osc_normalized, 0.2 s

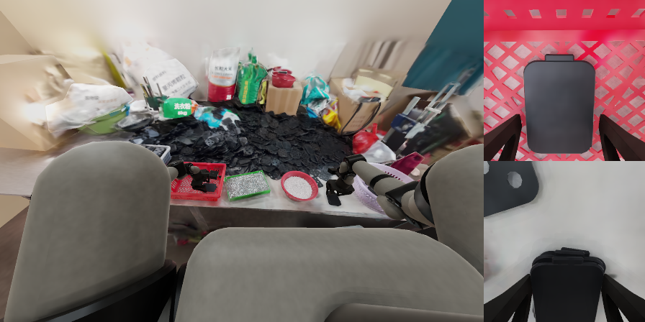R 450 -437 21, -1 0 -100, -2 -100 0, 54. L 500 264 18, -1 -28 -96, -100 7 -1, 63. Base. Camera 64 58 677, 70 0 -72, 0 -100 0

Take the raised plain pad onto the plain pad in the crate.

[0.027, 0.038, 0.016, 0.016, -0.008, 0.010, 0.00, 0.001, 0.010, 0.018, -0.002, -0.005, 0.000, -0.39, 0.000, 0.000, 0.000]
